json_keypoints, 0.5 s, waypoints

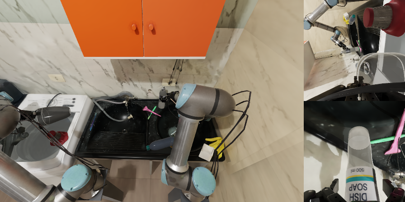R 671 -151 150, 57 58 -58, -71 70 1, 87. L 379 748 242, 37 -91 -18, 13 25 -96, 4. Camera -120 -48 971, 67 0 -75, 2 -100 2
{"right": {"points": [602.4, -220.7, 219.7, 708.8, -188.5, 149.7, 633.0, -113.4, 150.4]}, "left": {"points": [334.6, 857.4, 263.5, 380.9, 751.2, 230.2, 377.8, 745.3, 253.0]}}

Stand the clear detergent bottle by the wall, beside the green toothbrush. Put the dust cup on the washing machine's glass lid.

{"right": {"points": [566.0, -251.3, 224.4, 671.9, -218.9, 153.6, 594.4, -144.6, 153.0]}, "left": {"points": [334.3, 858.5, 238.3, 380.4, 751.8, 207.0, 377.7, 746.8, 226.2]}}
